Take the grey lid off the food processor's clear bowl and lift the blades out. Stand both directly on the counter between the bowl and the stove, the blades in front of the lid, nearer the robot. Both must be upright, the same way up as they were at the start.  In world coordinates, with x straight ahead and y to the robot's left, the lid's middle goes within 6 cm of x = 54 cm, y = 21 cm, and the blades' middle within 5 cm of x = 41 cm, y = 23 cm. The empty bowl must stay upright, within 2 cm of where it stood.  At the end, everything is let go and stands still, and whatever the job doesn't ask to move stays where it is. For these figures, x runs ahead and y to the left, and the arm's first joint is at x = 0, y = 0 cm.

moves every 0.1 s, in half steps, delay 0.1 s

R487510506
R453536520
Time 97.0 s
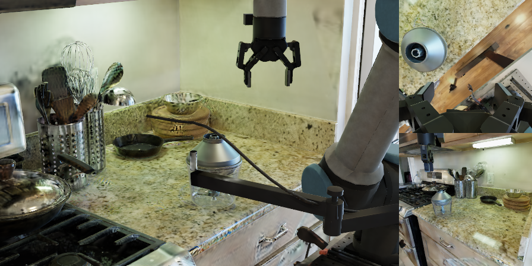C518 R542590597501600496599500510085

R406572533504500499500
R359614536
R326644527506500500500
R322654509
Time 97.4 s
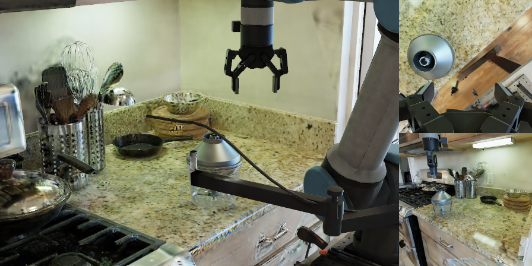C518 R533597601500600498599500510085

R348636494
R394600489
R436564489
R467536491
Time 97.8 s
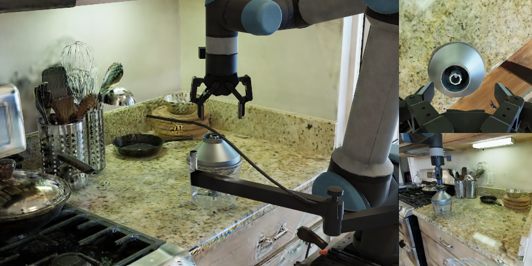C518 R513613602500600500599500510085

R486520493
R496510494
R503504497
R506498500
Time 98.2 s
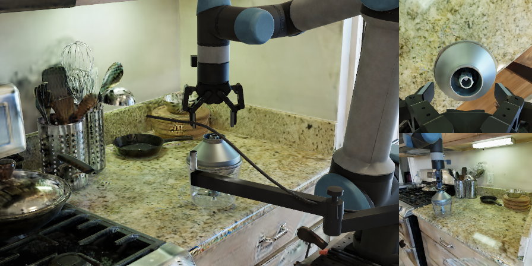C518 R510616601500600500599500510085

R506496500
R506494502
R506494502
R504494501
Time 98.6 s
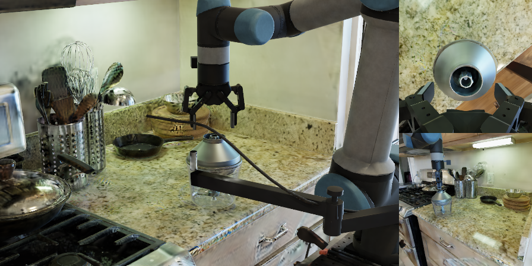C518 R511616601501600499599499511085

R501496503
hold
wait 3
R499512502502500501493
R499524502502500501493
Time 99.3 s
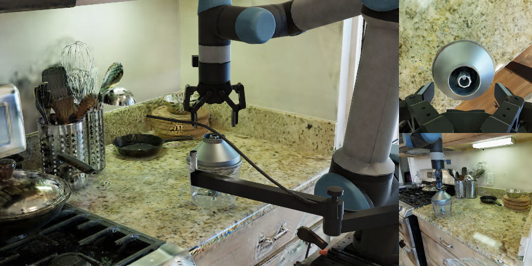C518 R511616601500600500599500510085

R500534500502500501493
R500540500
R501534498
R501526498
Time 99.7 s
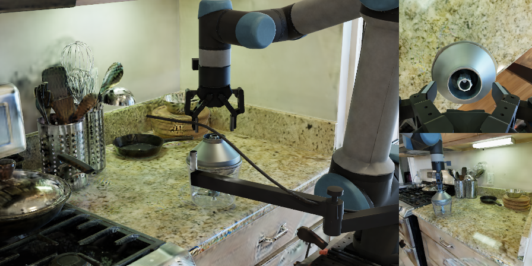C518 R511619602500600501599500510078

R501518498
R501514498
R501512496
R501508498
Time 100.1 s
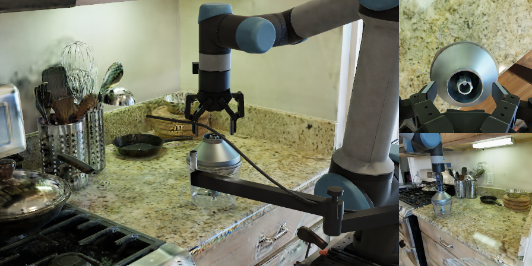C518 R511621602500600501599500510078

R501506498
R501504498
R501502498498500499460
R501502498498500499460
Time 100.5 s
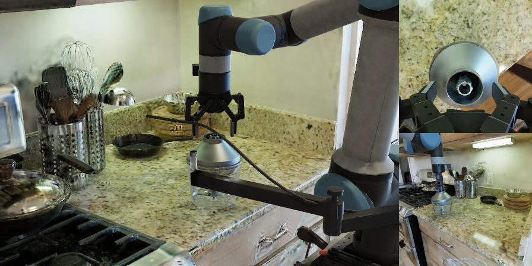C518 R511622601500600501599500510078

R501500498500500500460
hold
R500498500500500500460
R500496500500500500460
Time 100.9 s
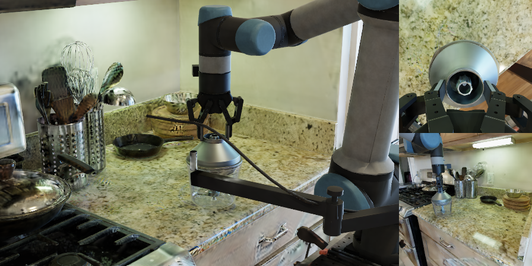C518 R511622601500600500599500510054

R500496500500500500460
R500496500500500500460
R500496500
R500496500
R500496500
R499496502
R499484502
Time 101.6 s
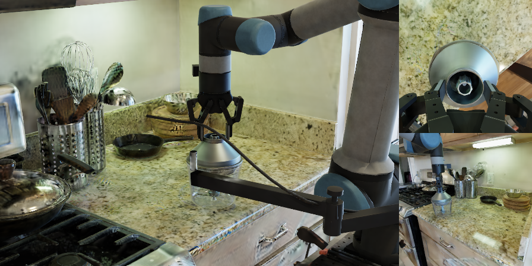C518 R511622601500600500599500510054

R499474502
R500464500
R500456500
R500454500
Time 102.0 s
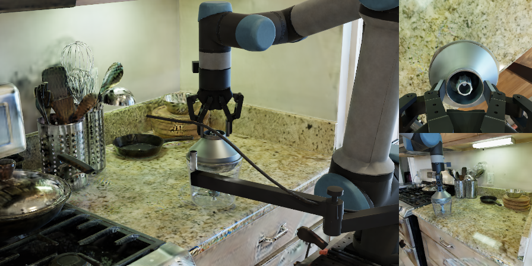C518 R511618601500600500599500510054

R500452500
R500456500
R500466500
R500478500
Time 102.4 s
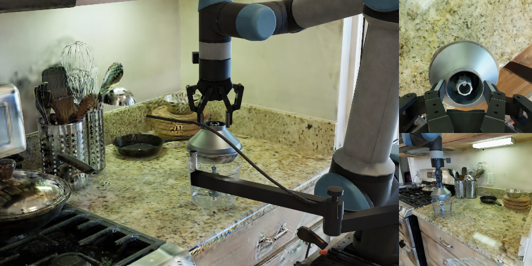C518 R511613601500600500599500510054

R500488500
R500494500
hold
hold
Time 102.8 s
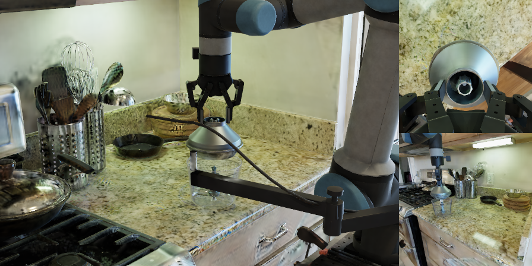C518 R511611601500600500599500510054

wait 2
R478500503
R422500507
R346504504
R277514496
R243526479
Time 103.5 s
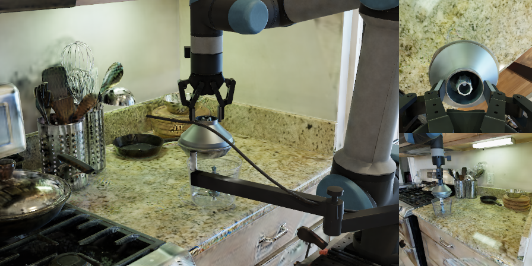C518 R503611602500600500599500510053

R292526477
R330528471
R391522478
R435516486
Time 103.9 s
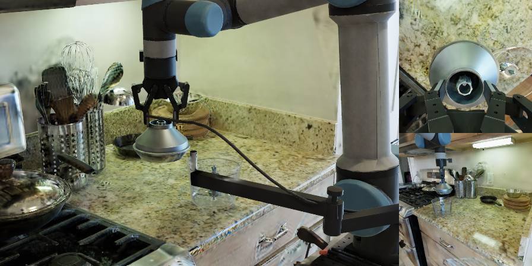C518 R477613600500600500599500510053

R465512492
R482508496
R490506499
R494506498
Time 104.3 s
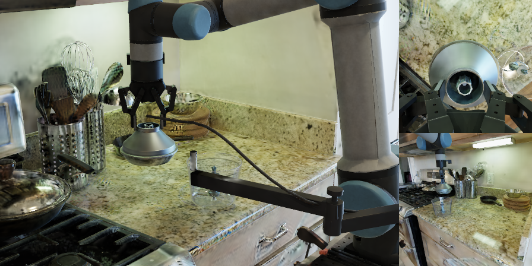C518 R472614598500600500599500510053

R496506499
R498504499
hold
hold
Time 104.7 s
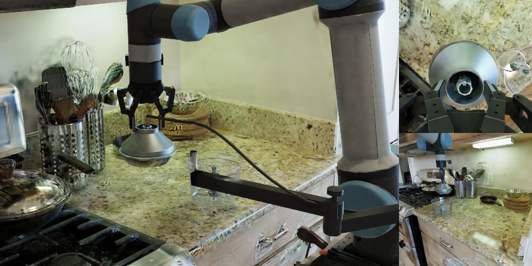C518 R471615598500600500599500510053

R496510501
R490520499
R485530499
R484534499
R486540497
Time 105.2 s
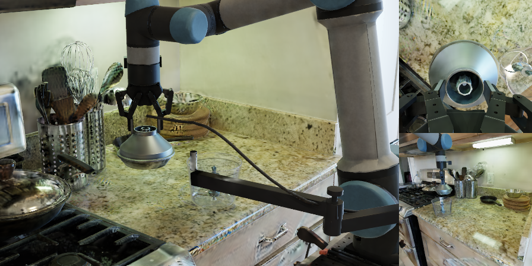C518 R470616598500600500599500510053

R488544498
R491546497
R492548497
R494550498
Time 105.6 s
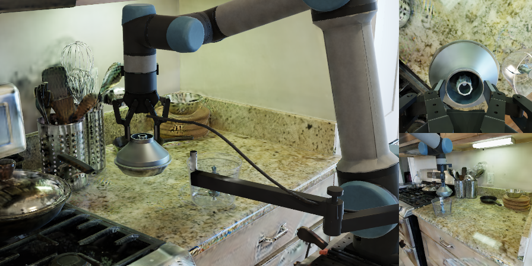C518 R468622598500600500599500510053

R494550498
R494552498
R494548498
R496548499
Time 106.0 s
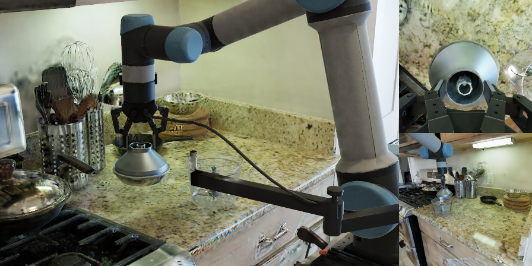C518 R467627598500600500599500510053

R499548497
R501550498
R501552498
R501550498
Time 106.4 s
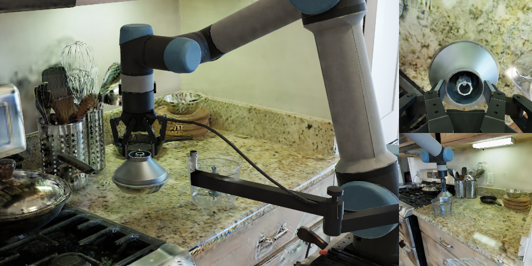C518 R466633598500600500599500510053

R501548498
R501544498
R501542498
R503536499
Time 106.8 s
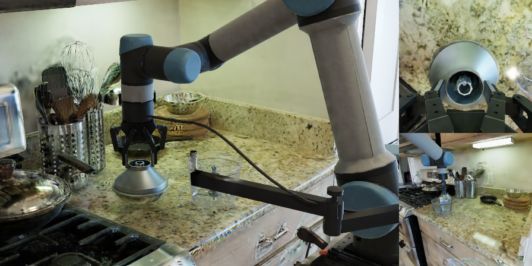C518 R466639598500600500599500510053

R503528499
R503520499
R503514499
R503508499
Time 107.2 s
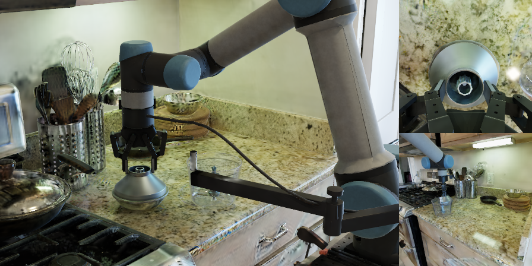C518 R466642598500600500599500510053

R503506499
R503504499
R503504497500500500517
R503504499500500500517
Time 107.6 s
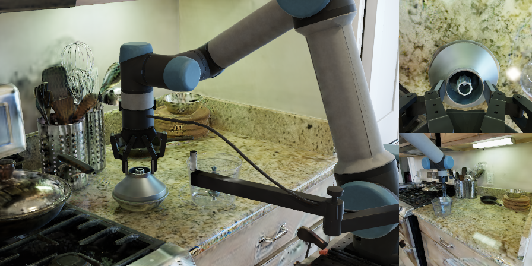C518 R466642598500600500599500510053

R503502499500500500517
R503500499500500500517
R500500500500500500516
hold
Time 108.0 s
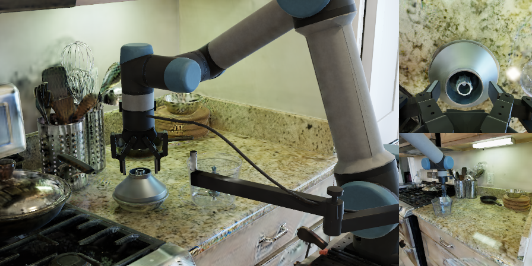C518 R466643598500600500599500510069

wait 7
R500486500
R500474500
R500464500
R501456498
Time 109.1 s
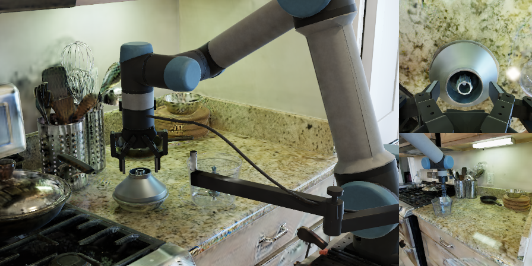C518 R466642598500600500599500510070

R503452499
R503462499
R503472499
R500482500
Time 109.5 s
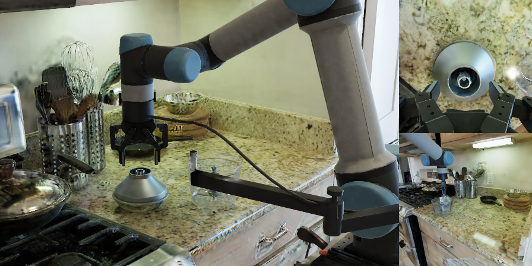C518 R466637598500600500599500510070

R500490500
R500496500
hold
hold
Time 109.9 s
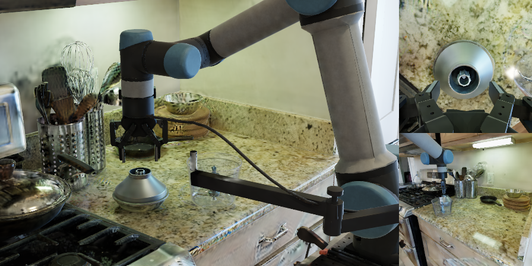C518 R466635598500600500599500510070

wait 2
R527496507
R597484525
R685472534
R757470533
R722478523
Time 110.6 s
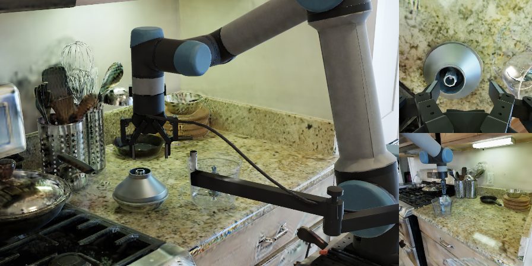C518 R476633600500600500599500511070

R726490506
R684500493
R632504492
R585504493
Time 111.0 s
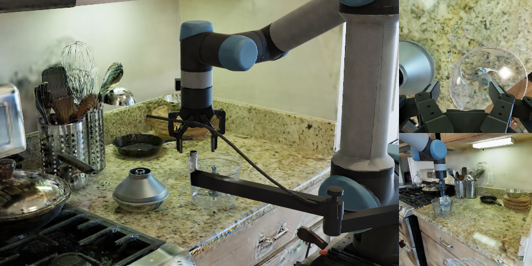C518 R505631602500600500599500511070

R546504495
R524502498
R513502500
R506502500
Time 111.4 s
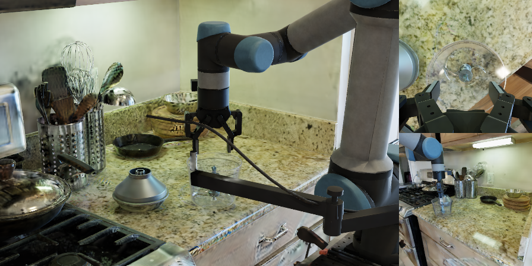C518 R511631601500600500599500511070

R504502501
hold
hold
hold
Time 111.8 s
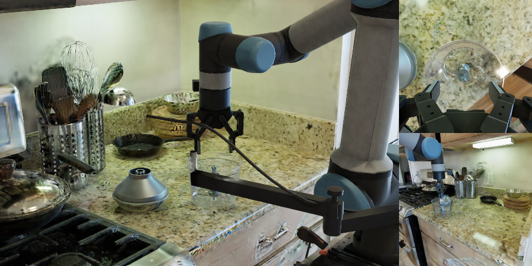C518 R511631601500600500599500510070

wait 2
R498512499500500500480
R499524497500500500480
R499536497500500500480
R499544496
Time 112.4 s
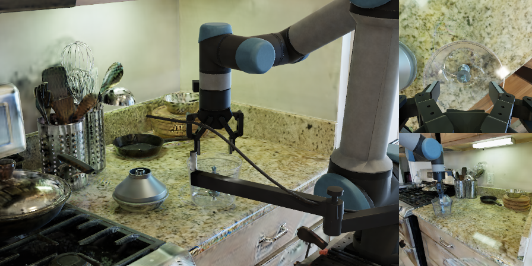C518 R511632601500600501599500510064

R498548495498500499492
R498550493
R498552493
R498540493
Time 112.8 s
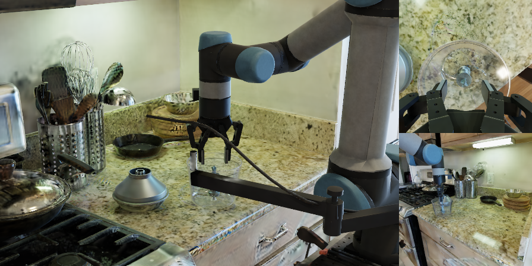C518 R511638601500600500599500510050

R499530496
R499520496
R499514496
R499510496
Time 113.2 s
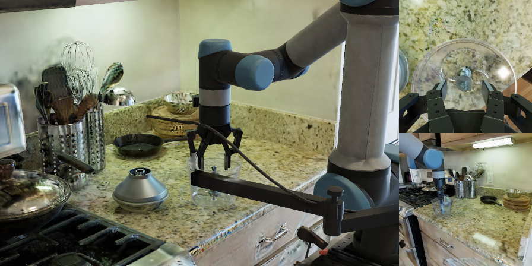C518 R511641601500600500599500510050

R499508496500500500460
R499506497500500500460
R499504497500500500460
R499502497
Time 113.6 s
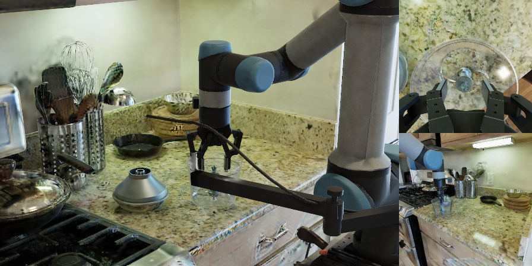C518 R511642601500600500599500510038

R499502497500500500462
R501500498500500500477
R501500498500500500489
R501500498500500500489
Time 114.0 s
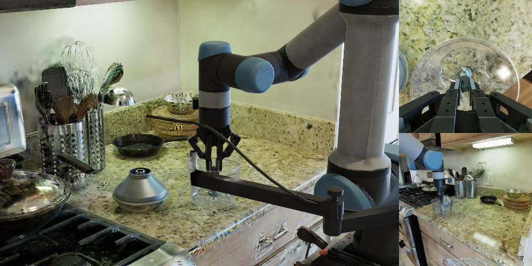C518 R511642601500600500599500510012

R501500498500500500489
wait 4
R502496501
R502494501
R503488499
R502482501
R502474501
R499466502
R499458502
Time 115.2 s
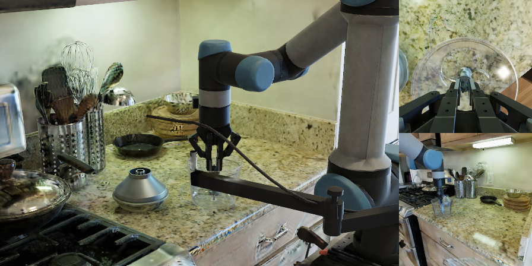C518 R511641600500600500599500510012

R499452502
R499448502
R499446504
R499444504
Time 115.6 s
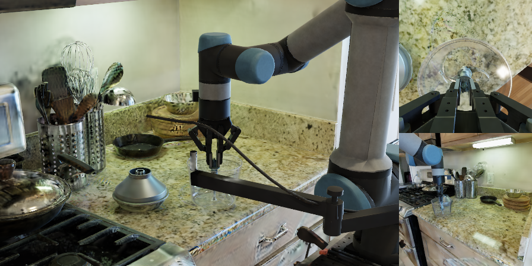C518 R511637600500600500599500510012

R499444504
R499442502
R499450502
R499450502
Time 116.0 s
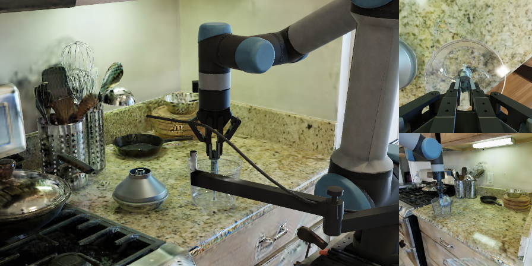C518 R511630600500600500599500510012

R499450502
R499448502
R499446502
R499444502
